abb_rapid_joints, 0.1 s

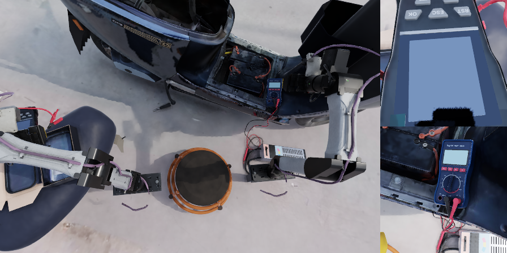R joints -12 77 90 -72 -3 -6, 303 -363 253, 51 -5 -86, -8 -100 1, 84. L joints 74 95 115 -90 24 60, 153 610 278, 47 19 -86, 19 -97 -11, 76. Camera -84 137 953, 32 -8 -94, -9 -99 6
T_ROB_R: MoveAbsJ [-11.7,76.8,89.7,-72.1,-3.2,-6.0], vmax, fine, tool0;
T_ROB_R: g_MoveTo 84.1;
T_ROB_L: MoveAbsJ [73.9,94.8,114.6,-89.8,23.6,60.4], vmax, fine, tool0;
T_ROB_L: g_MoveTo 75.9;

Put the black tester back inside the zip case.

T_ROB_R: g_MoveTo 84.8;
T_ROB_L: MoveAbsJ [76.8,96.4,117.5,-88.6,26.9,64.7], vmax, fine, tool0;
T_ROB_L: g_MoveTo 56.4;
